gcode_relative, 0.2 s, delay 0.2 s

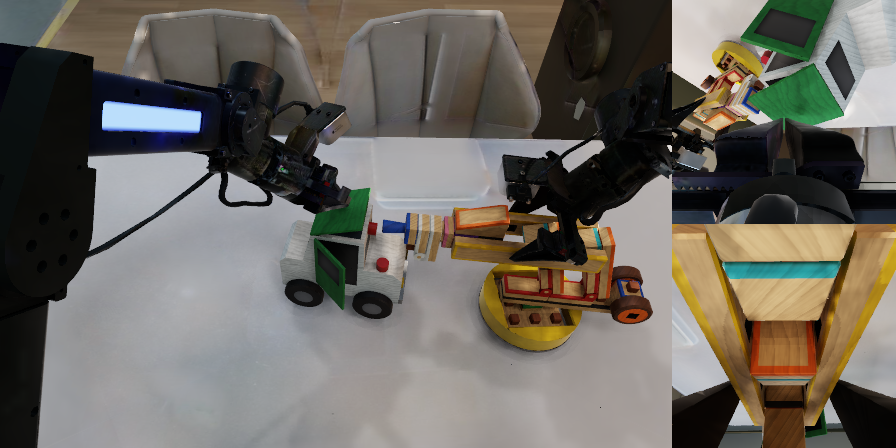R 395 -261 180, 13 49 -86, -97 24 0, 67. L 450 -31 216, 14 -69 -71, 77 53 -36, 0. Camera 5 27 702, 64 -7 -76, -11 -99 0

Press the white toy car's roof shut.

T1 G91 G1 X0.0 Y0.0 Z0.0 A0.0 B0.0 C0.2 S27.0
T2 G91 G1 X-0.3 Y-2.4 Z-4.5 A-0.3 B0.0 C0.4 S0.0
